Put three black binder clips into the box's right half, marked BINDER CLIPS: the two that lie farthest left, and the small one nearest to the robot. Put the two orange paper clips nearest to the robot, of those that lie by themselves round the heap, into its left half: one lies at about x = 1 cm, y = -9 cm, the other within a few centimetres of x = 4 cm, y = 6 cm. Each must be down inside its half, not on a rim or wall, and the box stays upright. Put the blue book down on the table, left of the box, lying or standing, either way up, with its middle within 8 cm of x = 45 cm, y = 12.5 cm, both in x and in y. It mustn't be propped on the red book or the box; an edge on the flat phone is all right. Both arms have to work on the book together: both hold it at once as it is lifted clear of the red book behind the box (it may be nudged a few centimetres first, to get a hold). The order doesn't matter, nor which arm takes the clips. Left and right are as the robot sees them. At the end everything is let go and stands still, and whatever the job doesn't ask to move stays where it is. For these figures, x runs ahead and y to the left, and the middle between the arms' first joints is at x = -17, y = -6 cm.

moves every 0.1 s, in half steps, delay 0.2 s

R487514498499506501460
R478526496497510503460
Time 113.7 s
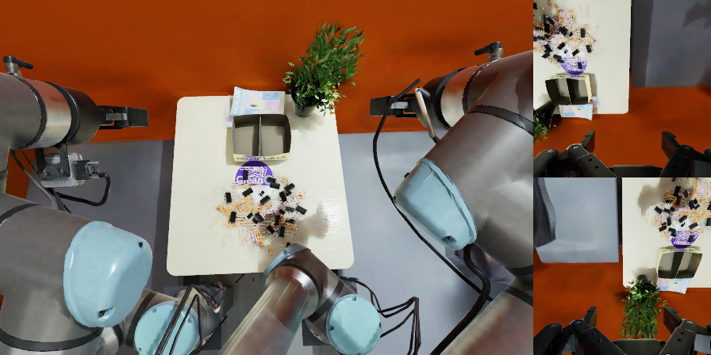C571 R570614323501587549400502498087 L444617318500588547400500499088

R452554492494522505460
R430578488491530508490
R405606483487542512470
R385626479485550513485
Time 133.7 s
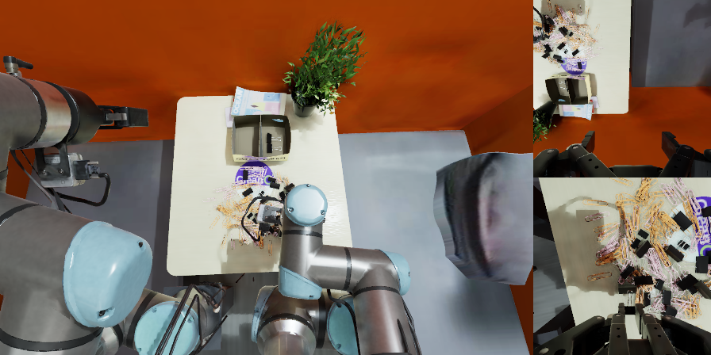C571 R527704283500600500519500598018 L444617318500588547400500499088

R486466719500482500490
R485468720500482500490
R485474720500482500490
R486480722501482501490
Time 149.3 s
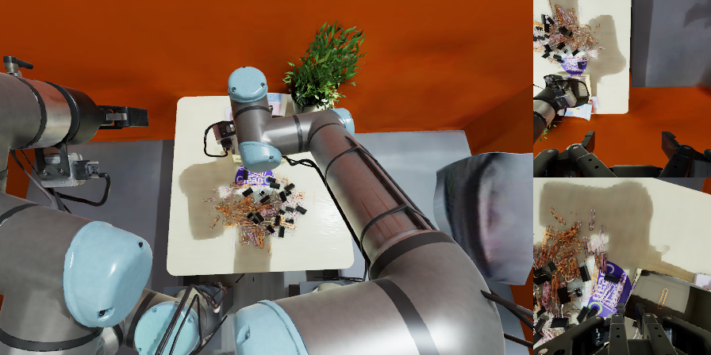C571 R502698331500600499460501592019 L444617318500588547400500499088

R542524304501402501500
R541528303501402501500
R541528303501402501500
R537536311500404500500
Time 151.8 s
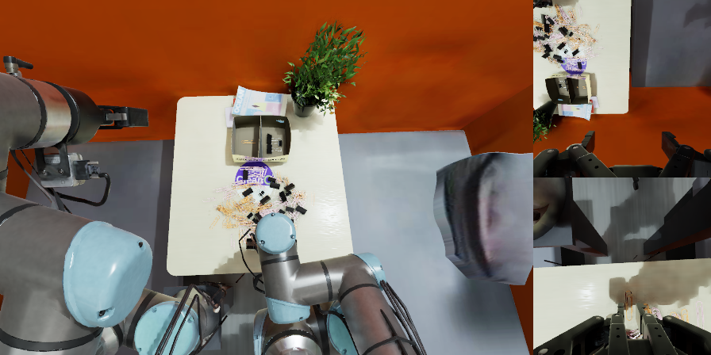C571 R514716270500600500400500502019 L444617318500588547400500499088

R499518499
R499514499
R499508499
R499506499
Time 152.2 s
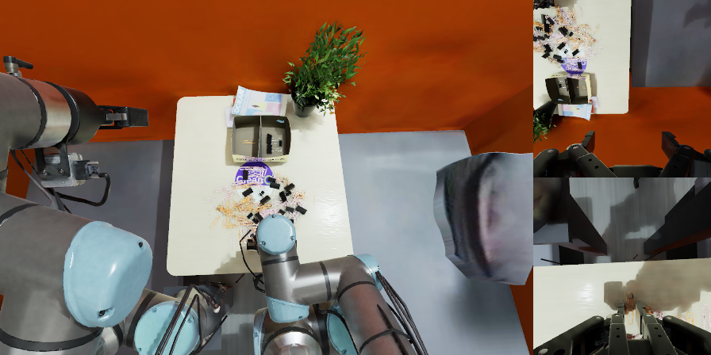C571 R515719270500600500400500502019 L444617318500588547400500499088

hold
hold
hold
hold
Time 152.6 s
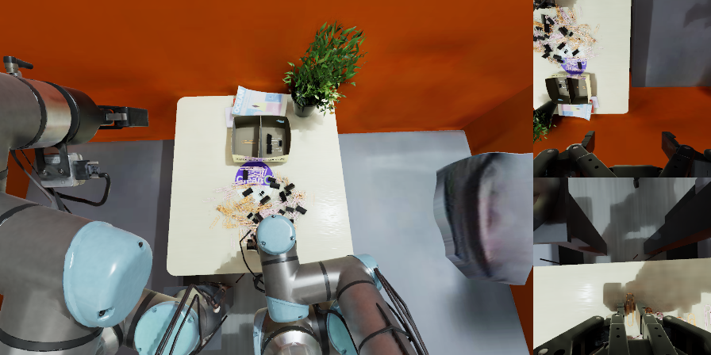C571 R514719270500600500400500502019 L444617318500588547400500499088

hold
R500500500
hold
hold
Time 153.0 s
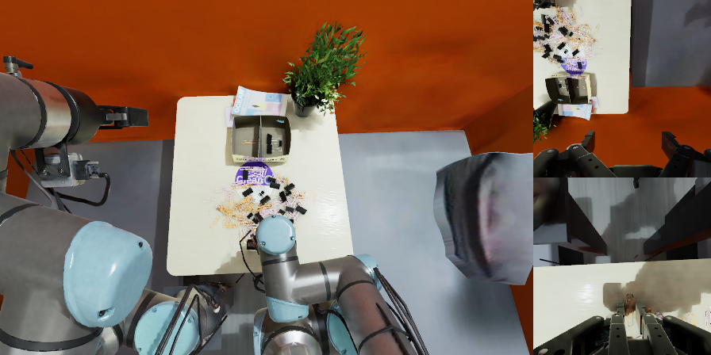C571 R514720270500600500400500502019 L444617318500588547400500499088

hold
hold
hold
hold
hold
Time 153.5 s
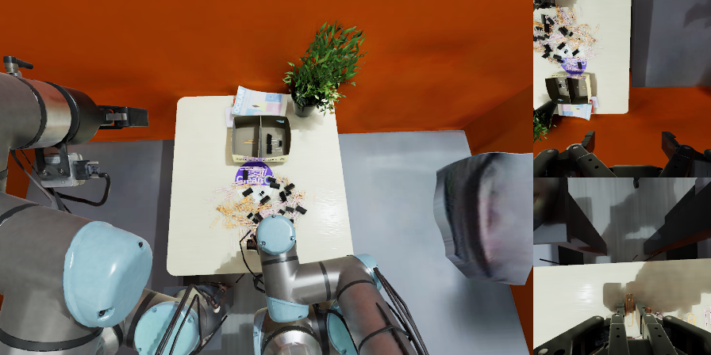C571 R514720270500600500400500502019 L444617318500588547400500499088

hold
R500500500
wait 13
R500500500500500500490
R500500500500500500490
R500500500500500500490
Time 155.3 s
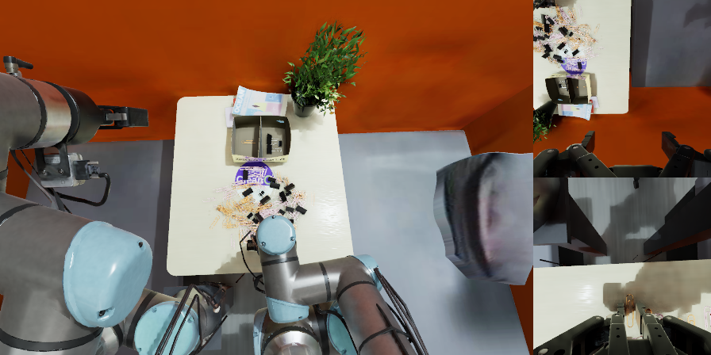C571 R514719270500600500400500502019 L444617318500588547400500499088

hold
hold
hold
R500488500
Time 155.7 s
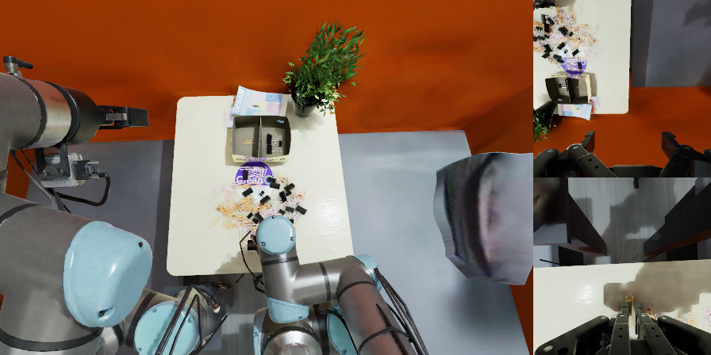C571 R514719270500600500400500502009 L444617318500588547400500499088

R500474500
R500450508
R500430518
R499424523
R499424525
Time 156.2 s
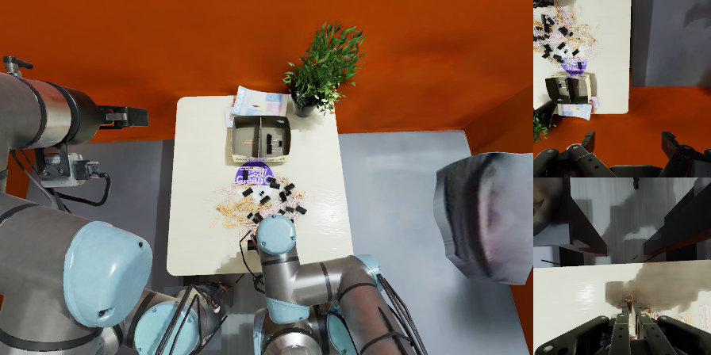C571 R514716270500600500400500502009 L444617318500588547400500499088

R499444520
R499462514
R500478508
R501488504
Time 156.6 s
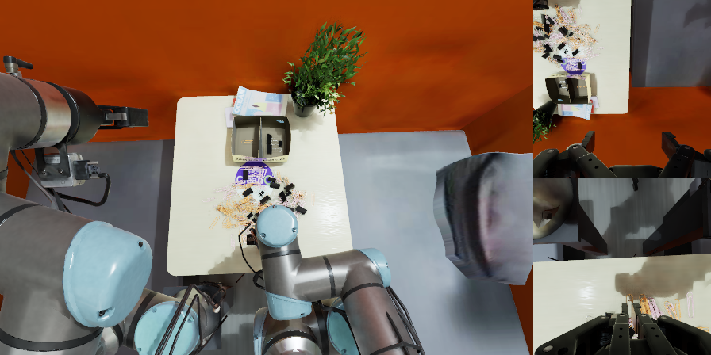C571 R514708273500600500400500502009 L444617318500588547400500499088

R500494503
hold
hold
hold
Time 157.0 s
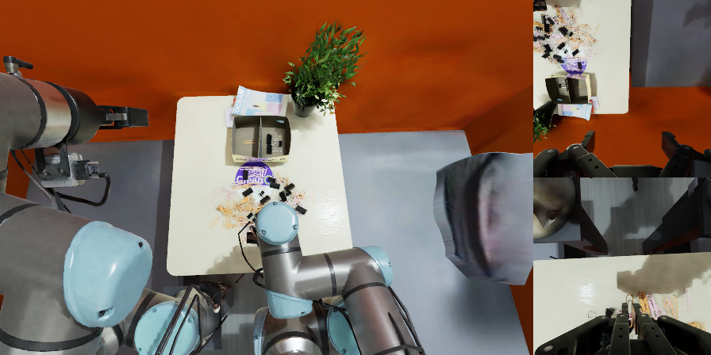C571 R514707273500600500400500502009 L444617318500588547400500499088

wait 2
R496498514500510500500
R493494531500518500500
R485488564500538500500
R478480592500554500500
R472474624500572500500
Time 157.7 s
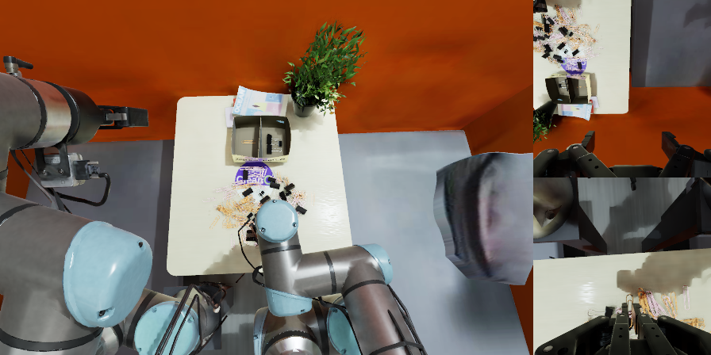C571 R514706275500600500400500505009 L444617318500588547400500499088

R466470648500586500500
R462468665500596500500
R461466675500600500500
R460466681500604500500
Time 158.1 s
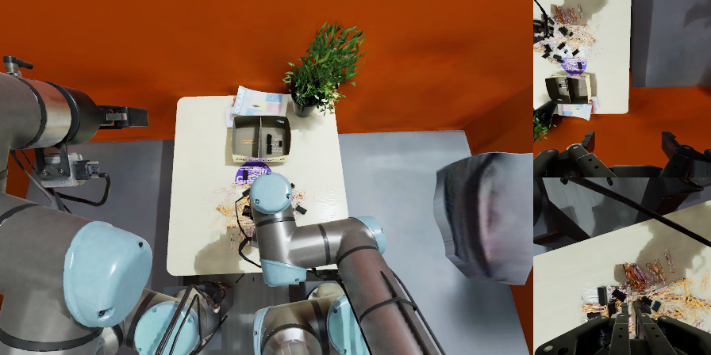C571 R511703288500600500405500532009 L444617318500588547400500499088

R459466682500604500500
R459470685500606500500
R459474685500606500500
R457482683497606500500
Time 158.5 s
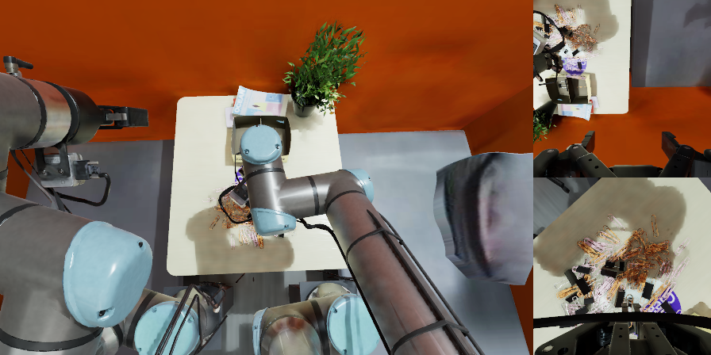C571 R506699310500600500427500569009 L444617318500588547400500499088

R457488683497606500500
R459500671497600500500
R463510657500596500500
R472540622500572500500
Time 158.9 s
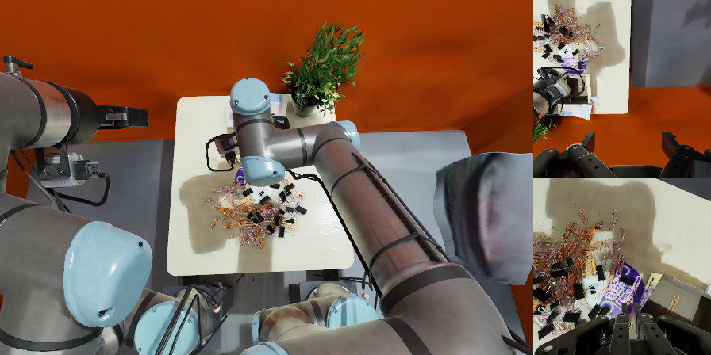C571 R501696332500600500464500593009 L444617318500588547400500499088

R480568588500550500500
R488592556500528500500
R493610531500514500500
R496604517500506500500
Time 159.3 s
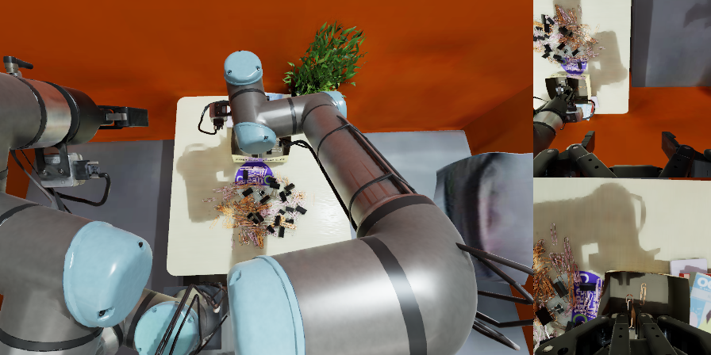C571 R498700348500600500496500600009 L444617318500588547400500499088

R498596504
R500568500500502500510
R499544499500502500510
R500526497500502500510
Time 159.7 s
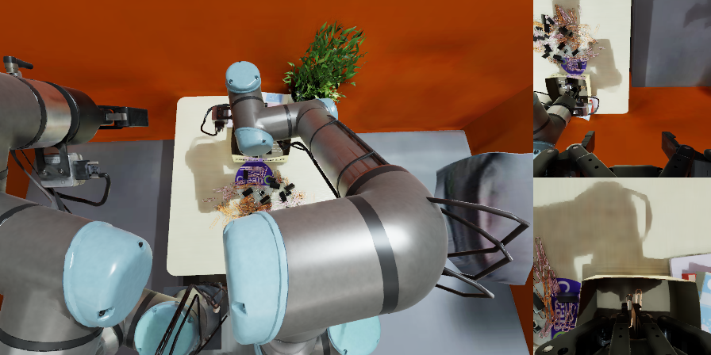C571 R497712351500600500500500600009 L444617318500588547400500499088

R500514497499500499510
R500508497
R500504497
hold
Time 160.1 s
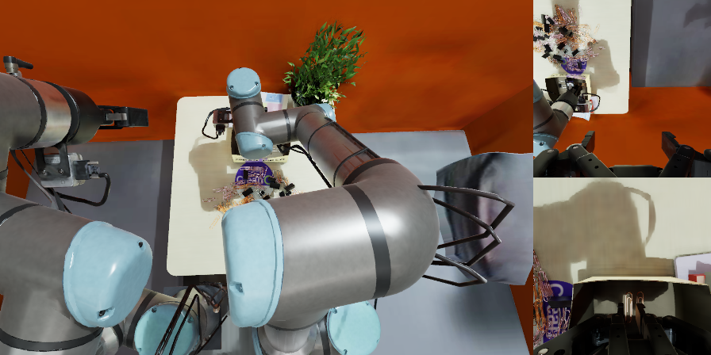C571 R497715351500600500501500600019 L444617318500588547400500499088

hold
hold
hold
hold
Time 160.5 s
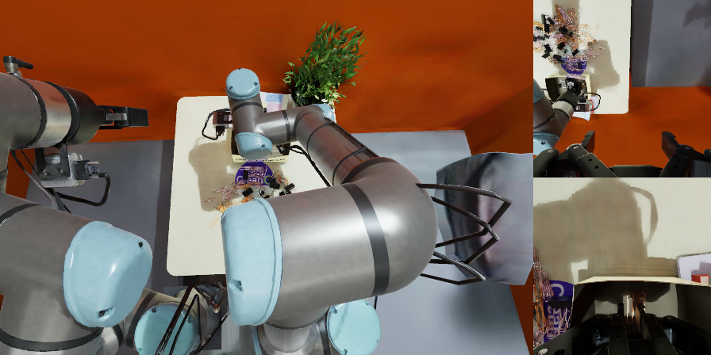C571 R497716351500600499501501600019 L444617318500588547400500499088

R500480500 L505514512499500499460
R500460500 L510530523497502494460
R501418501 L521562548495504491460
R500380503 L530590570492506485490
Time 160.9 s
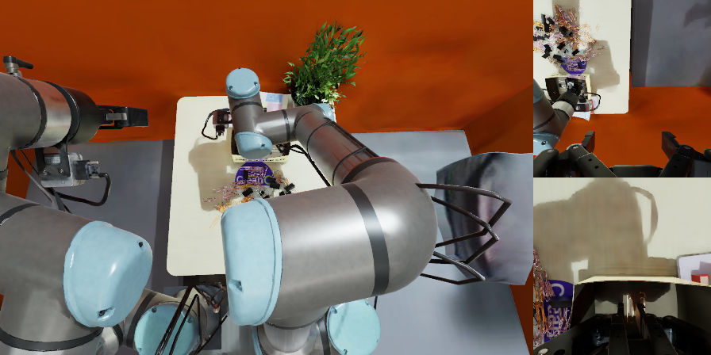C571 R497716351501600499501501600019 L444617318500588547400501499087

R535376530505502490481 L540620593491506481460
R569384556511502479481 L546644612488508478460
R611416591516502464481 L550660622487508474460
R641444615521502454490 L552668628487510474460
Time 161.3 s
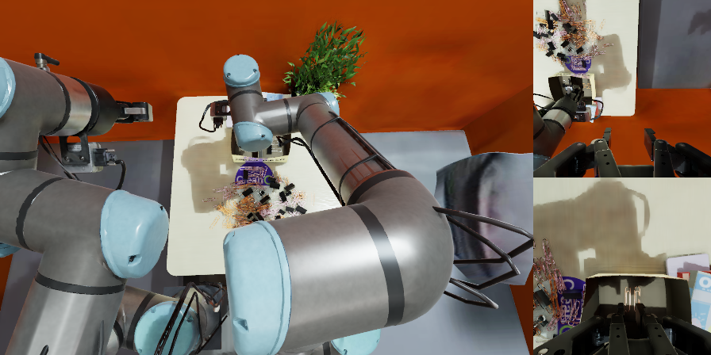C571 R498704352502600500501500600019 L448627326506589544400506501047

R651476620521502452493 L555674631486510472467
R649502616521502452500 L555676631486510472482
R625514595518502460500 L556676632486510472492
R599522572515502468500 L556676632486510472493
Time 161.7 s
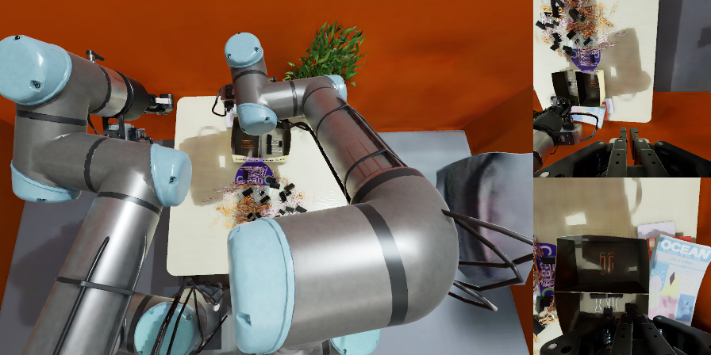C571 R513697364518598507501493600000 L454646342517591539401517504008

R567518548508502479500 L556676632486510472500
R541514528505500488500 L558674634486508472500
R522508515502500493500 L557662624487508474500
R512504508 L557654615489508475500
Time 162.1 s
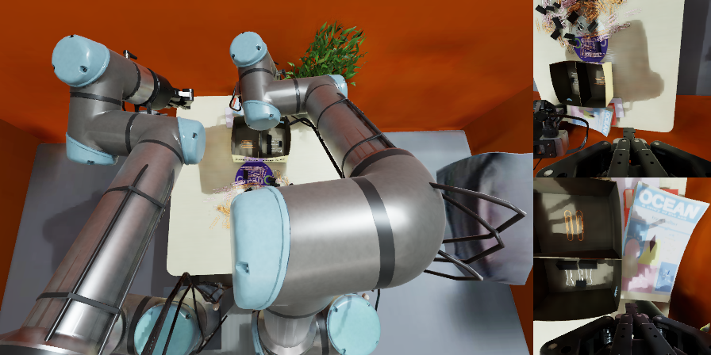C571 R526699374533593513500486599000 L462670360530590532405530507000

R507502505 L555640604490508477500
R504500502 L556628595490508480500
L548606578492506483500
L540586563494504487500
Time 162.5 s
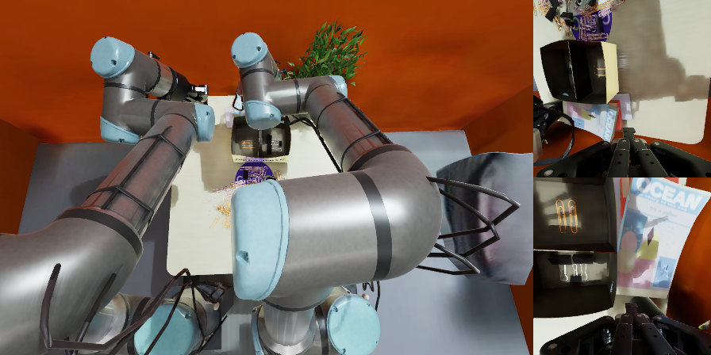C571 R527699375534593513499486599000 L469688374540588526409540508000

L529558541496502490500
L517536525497502494500
L511518515
L507508507
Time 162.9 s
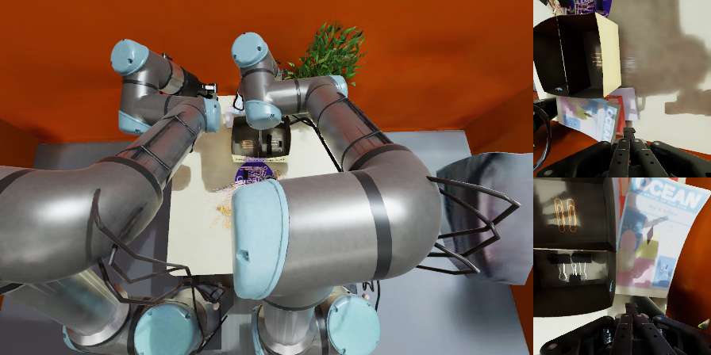C571 R528699375535593514499486599000 L473697380545586523411544509000

L504504504
hold
hold
hold
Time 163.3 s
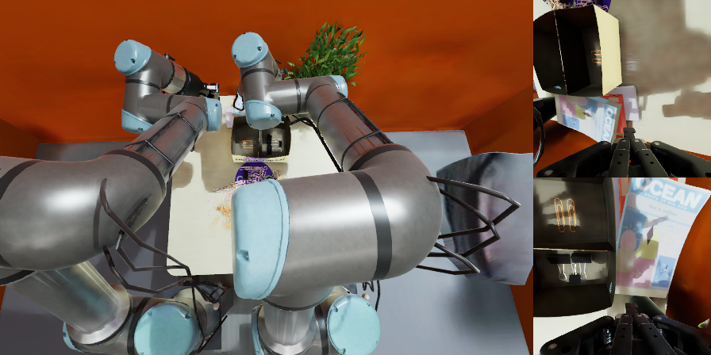C571 R528699375535593514499486599000 L474699381546586523411545509000

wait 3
R508518503 L501504504512522505500
R518534508501502501500 L504510507524546508500
R526550511 L506516513537576515500
R530562513500504500500 L508522517550598520500
